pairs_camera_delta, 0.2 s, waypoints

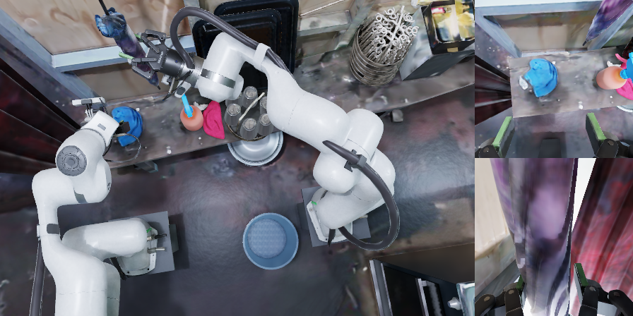R -312 -318 1030, -92 -33 -19, -32 94 -9, 53. L -407 -102 1156, -9 -32 94, 99 -15 4, 85. Camera 1999, 0 -16 -99

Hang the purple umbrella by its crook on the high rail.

R: position x=-5 y=-3 z=+1 rotation rx=+0.0 ry=-0.3 rz=+0.5 grip=-38
